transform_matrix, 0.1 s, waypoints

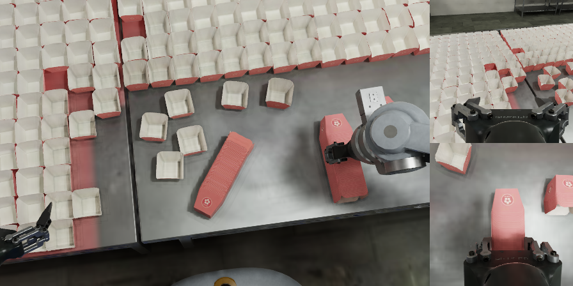R 342 -272 40, 16 0 -99, 1 -100 0, 54. L 305 335 197, 79 -23 -56, -27 -96 2, 102. Camera 98 30 1031, 30 -4 -95, -14 -99 0
right matrix: 0.987 0.011 0.161 0.342 0.012 -1.000 -0.001 -0.272 0.161 0.003 -0.987 0.040; gripper: 0.054
left matrix: 0.549 -0.269 0.791 0.305 -0.133 -0.963 -0.235 0.335 0.825 0.024 -0.565 0.197; gripper: 0.102

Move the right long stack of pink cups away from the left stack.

right matrix: 0.988 0.003 0.155 0.340 0.004 -1.000 -0.001 -0.273 0.155 0.002 -0.988 0.035; gripper: 0.043
